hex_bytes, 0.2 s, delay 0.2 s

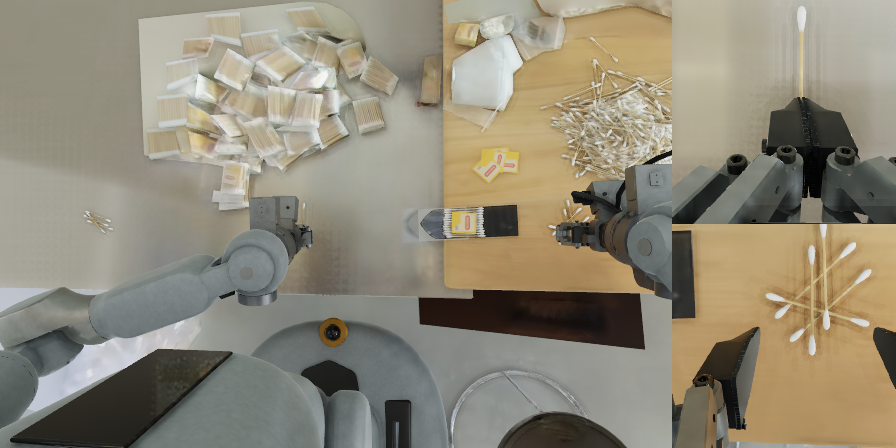R 291 792 159, 0 97 25, 100 0 -2, 62. L -218 865 202, 1 92 39, 100 0 -3, 3. Camera 850, -16 96 23, 99 17 0

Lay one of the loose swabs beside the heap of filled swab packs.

80080080080080080069A7FC806804800800800FF8
